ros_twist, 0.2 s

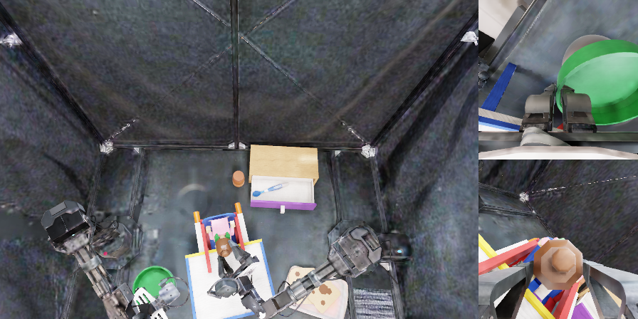R -57 24 236, 82 54 -17, 52 -60 61, 50. L -220 219 132, 25 -22 -94, 71 70 3, 5. Camera -231 -23 1260, 43 1 -90, 2 -100 0

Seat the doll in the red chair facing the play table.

right_twist: {linear: {x: -0.004, y: 0.000, z: -0.025}, angular: {x: 0.00, y: 0.05, z: 0.01}}
right_gripper: {position: 0.009}
left_twist: {linear: {x: -0.003, y: -0.003, z: -0.001}, angular: {x: 0.00, y: 0.00, z: 0.00}}
left_gripper: {position: 0.000}
